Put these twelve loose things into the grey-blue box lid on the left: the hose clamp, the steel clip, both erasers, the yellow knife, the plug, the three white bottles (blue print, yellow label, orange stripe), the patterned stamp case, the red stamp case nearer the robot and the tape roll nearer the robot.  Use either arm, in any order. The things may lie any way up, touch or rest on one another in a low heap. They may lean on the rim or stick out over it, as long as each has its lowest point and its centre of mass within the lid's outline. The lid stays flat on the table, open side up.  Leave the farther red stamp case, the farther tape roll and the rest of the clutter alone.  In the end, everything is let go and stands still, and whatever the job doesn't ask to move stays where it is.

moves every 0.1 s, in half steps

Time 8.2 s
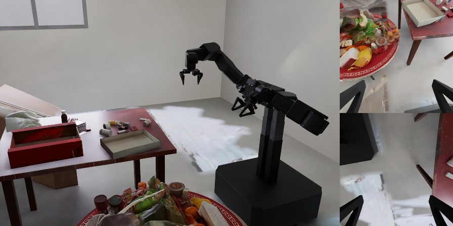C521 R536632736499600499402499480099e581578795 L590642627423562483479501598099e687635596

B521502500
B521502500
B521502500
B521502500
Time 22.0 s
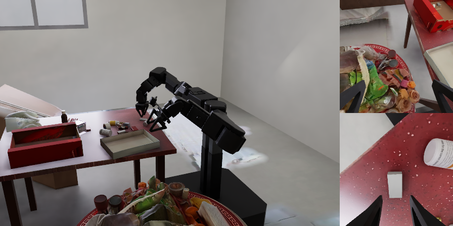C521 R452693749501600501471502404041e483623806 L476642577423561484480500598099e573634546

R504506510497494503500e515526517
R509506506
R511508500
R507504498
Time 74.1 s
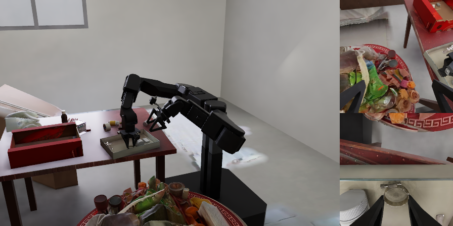C521 R445696630499600499415499448036e445615700 L476642577423561484480500598099e573634545

R506518500e490524503
R513512499500500494514
R507500498499500497514
R503496497497500497513
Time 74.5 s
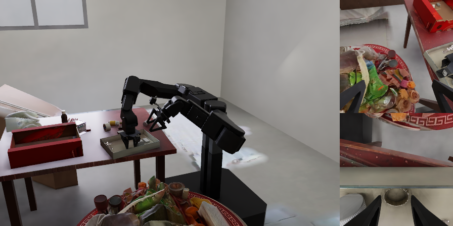C521 R446699631500600501415500447046e444617700 L476642577423561484480500598099e573634545

R505496498
R503498497
hold
hold
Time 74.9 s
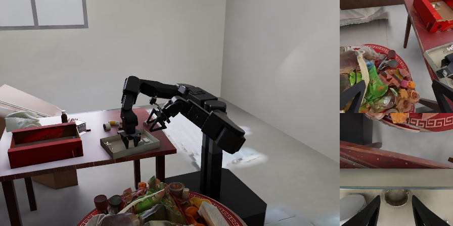C521 R446699630500600500415500447047e444618700 L476642577423561484480500598099e573634545

hold
hold
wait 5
R499478502500502500500
R498458506501504503500
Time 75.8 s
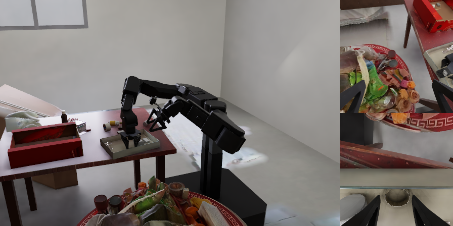C521 R447698631502600500414501448047e444617701 L476642577423561484480500598099e573634545

R492438516499510502500
R486424525499514504500
R478434541499520504500
R477452553499524504500
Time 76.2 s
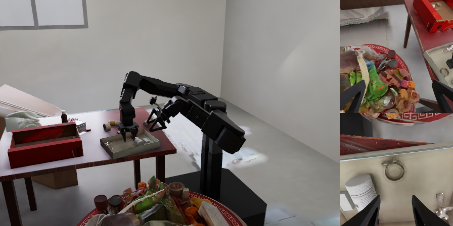C521 R443689635501600499409501458047e444612707 L476642577423561484480500598099e573634545

R479472563501528503500
R480482567502532501500e504466560
R479492569504534501500
R478494571503534503500
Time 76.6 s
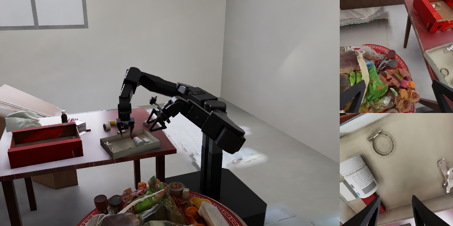C521 R437686648500600498401500485047e444607720 L476642577423561484480500598099e573634545

R481494570502534501500
R481494570504534501500
R478494567504536501500
R481492565502534501500e500502565
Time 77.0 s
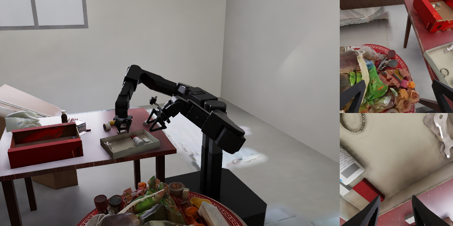C521 R431686660500600500401500513047e444606732 L476642577423561484480500598099e573634546

R478494567502534501500e501508567
R479494563498534499500
R484502562501534498505
R486500563503534499505
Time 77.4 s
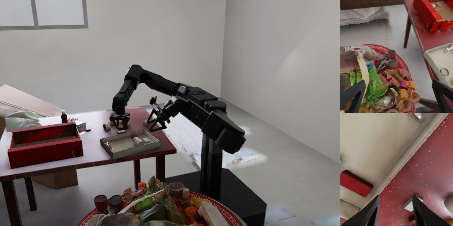C521 R425686673500600499408500539050e445608744 L476642577423561484480500598099e573634546

R482500566503536499500
R479494565502536501500e510508556
R477490564501536503500e510510556
R479492558499534502500
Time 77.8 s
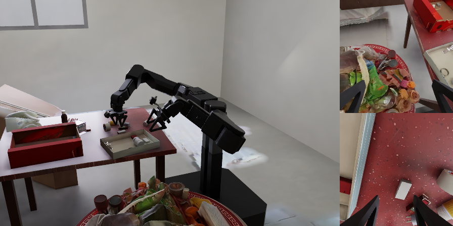C521 R420686686499600499422500563051e446610754 L476642577423561484480500598099e573634546

R481500559500534500500
R481498559500534500500
R481498564501536498500
R479498565501536498500
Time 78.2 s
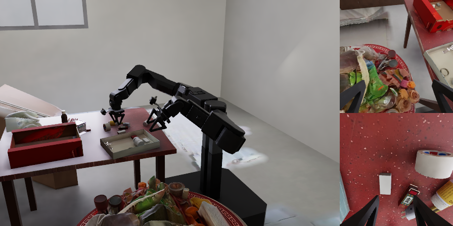C521 R415687698500600500441501581051e449612762 L476642577423561484480500598099e573634546

R474492561502536501500e514512540
R471490562501538503500e514512540
R468490558499538504500
R473500562500538500500
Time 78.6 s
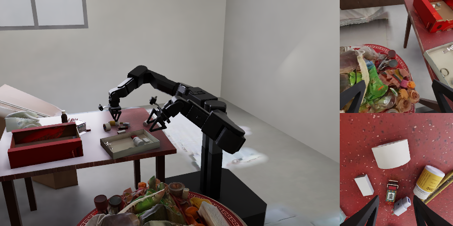C521 R410686710499600500464499593051e451614770 L476642577423561484480500598099e573634546

R475500557499536497500
R478500549498532499500
R481500542500526500500
R491500522501512498500
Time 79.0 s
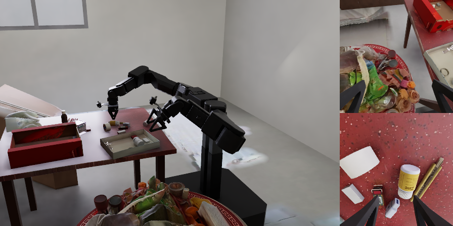C521 R406686718499600499482501598051e453615774 L476642577423561484480500598099e573634546

R493502519501510498500
R495504519503512499500
R495506524503512499500
R494506521501510498500
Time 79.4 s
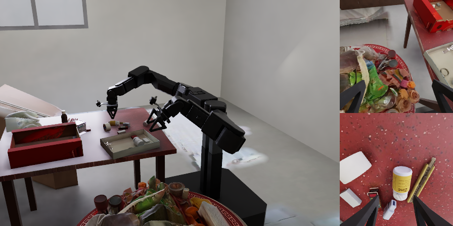C521 R404686722498600500490500599051e453616775 L476642577423561484480500598099e573634546

R495506517501508498500
R499512513501506498500
R501516509
R503520508501504496500
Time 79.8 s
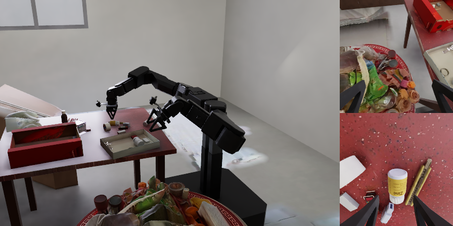C521 R403687723498600499493500600051e453617775 L476642577423561484480500598099e573634546

R502512505
R503506503e499510504
Re499508504
hold
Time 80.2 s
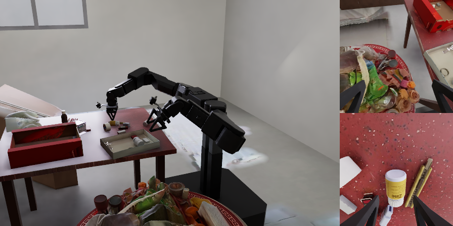C521 R403689724500600500494500600051e453618776 L476642577423561484480500598099e573634546

hold
R500496500
R500496500
R500496500
R501496498
R500496500
R498496499
hold
R503514499
R507530498
R510544497
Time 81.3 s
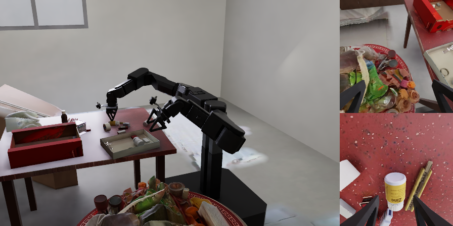C521 R403692724498600500495500600051e453619776 L476642577423561484480500598099e573634546

R512552498
R510540497
R509528499
R507514498
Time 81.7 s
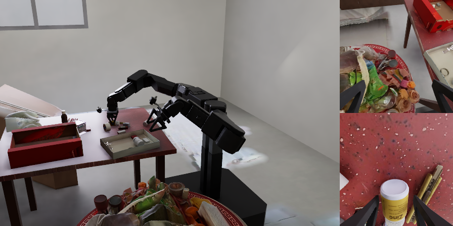C521 R403698724498600501495499600051e451623775 L476642577423561484480500598099e573634546

R507508498
R505504498
R505504498
R505504498e500510504
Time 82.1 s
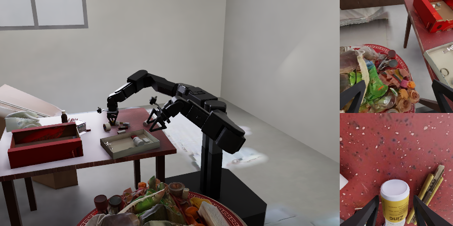C521 R403698724499600501495499600051e451623775 L476642577423561484480500598099e573634546

R504504500499502497460e500510504
R502502501500502500460
R501498503500500500461
R500496500500500500465
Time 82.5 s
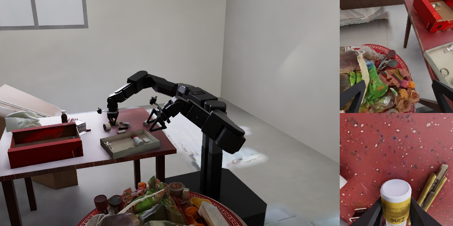C521 R404699724500600500496500600036e451624776 L476642577423561484480500598099e573634545

R500496500500500500465
R500498500500500500465
R500478500
R500458500
R496432500
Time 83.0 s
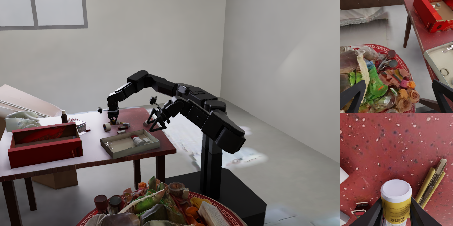C521 R405698724503600500495500600035e451624776 L476642577423561484480500598099e573634545

R492414499500500506490
R491444501500500506490
R494478500
R499498504
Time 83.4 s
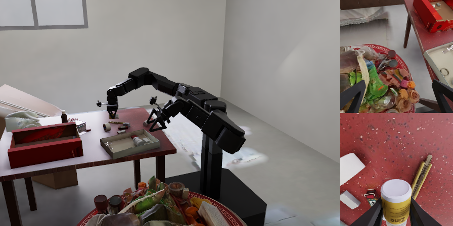C521 R404687724500600499495501600035e454618777 L476642577423561484480500598099e573634545

hold
hold
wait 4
R501480492
R504462484502498501490
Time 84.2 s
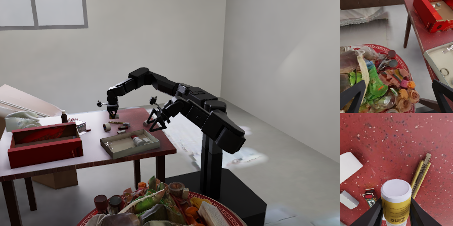C521 R405686724501600500496500600035e453618776 L476642577423561484480500598099e573634545

R504452457
R508456430500492504490
R516472410500486500490
R521476409498486499490
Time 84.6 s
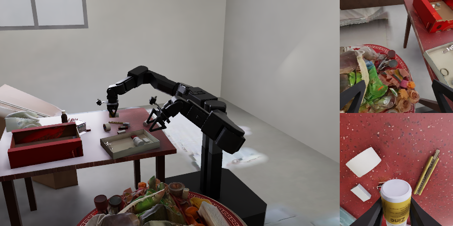C521 R406681717500600502494498600035e452615771 L476642577423561484480500598099e573634545

R517482412497486501490
R521490414498484499490
R521496414498484499490e478486440
R524504413499486497490
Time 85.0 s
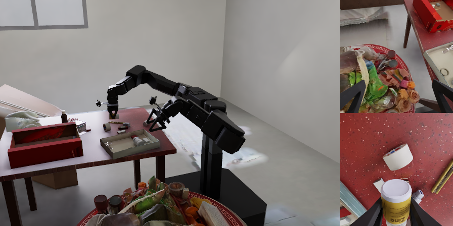C521 R409678700498600500485500599035e448612761 L476642577423561484480500598099e573634545

R522504416501486498490
R522504416499486497490
R522502416499488497490
R520500417499488497490
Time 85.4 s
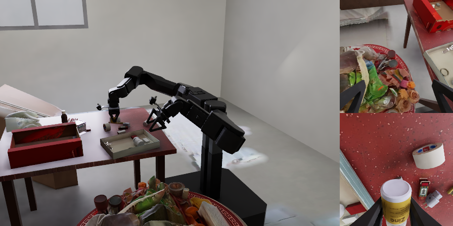C521 R413679686498600501477499597035e444611750 L476642577423561484480500598099e573634545

R518500415499488497490
R520502416499488497490
R520502416499488497490e483514433
R520502416497488497490e485514434
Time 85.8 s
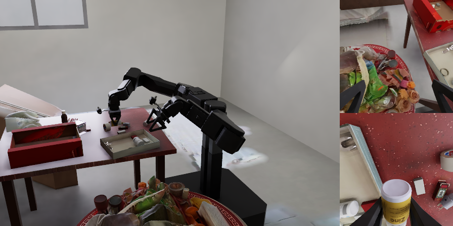C521 R417679672498600501469498595035e442611738 L476642577423561484480500598099e573634545

R518504415496490499490
R520502417499490497490
R521500414499488497490
R520502416499488497490
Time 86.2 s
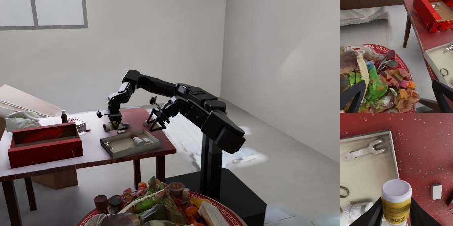C521 R420679658497600501462498592035e441612726 L476642577423561484480500598099e573634545

R521504418497490497490
R520504417497490497490
R520506416499490497490
R522508416499490497490
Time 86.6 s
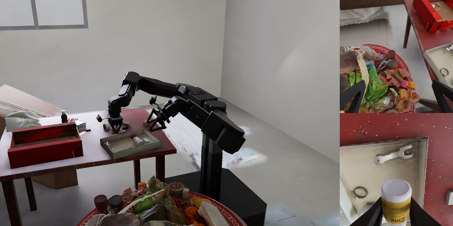C521 R423680644498600501455499589035e442613713 L476642577423561484480500598099e573634545

R524514417499492497490
R521518420499494497490
R518522421499494497490
R518526421499494497490
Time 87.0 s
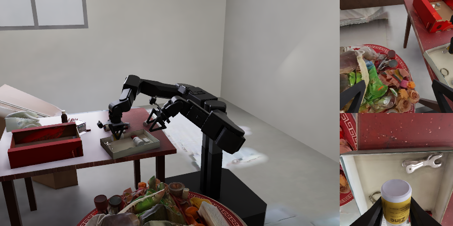C521 R426683630498600501450499587035e445616700 L476642577423561484480500598099e573634545

R516534433499496497490
R514538448
R512534459499498497490
R507530471
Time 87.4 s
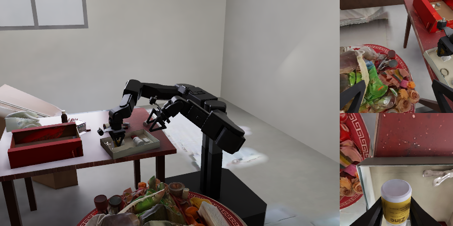C521 R428689622499600500449499586035e446620692 L476642577423561484480500598099e573634545

R506528479
R508528484
R510524485
R510518485
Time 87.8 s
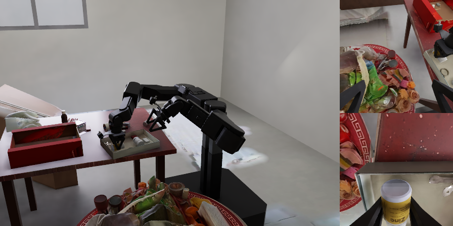C521 R428693621500600500449500586035e446624690 L476642577423561484480500598099e573634545

R508518486
R508520490
R508522490
R507518492
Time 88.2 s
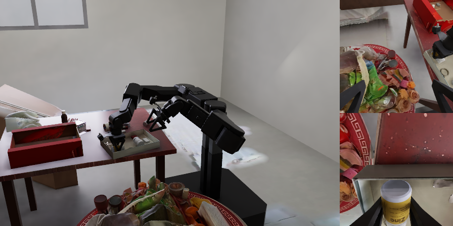C521 R429696620500600500449500586035e446625689 L476642577423561484480500598099e573634545

R507512492500498500514
R508508490500498500510
R510506491501498498509
R510506491
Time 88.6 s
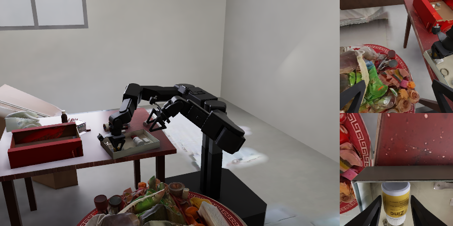C521 R428696620499600499448500586043e446626689 L476642577423561484480500598099e573634545

R509506493
R509506493
R507506494
R503504497
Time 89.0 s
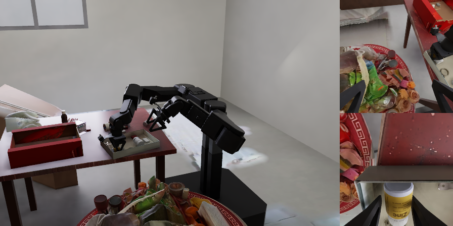C521 R429697619499600500448500585043e447626688 L476642577423561484480500598099e573634545

hold
hold
hold
R499478502
R500460506
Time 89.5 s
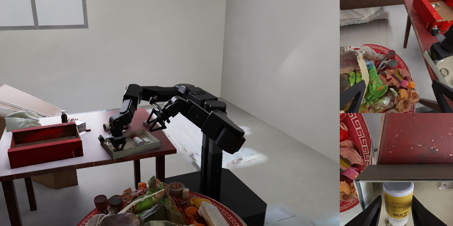C521 R430697619500600500448500585043e447626688 L476642577423561484480500598099e573634545

R495440517
R489420528497502503500
R487424549
R487438559497504501500
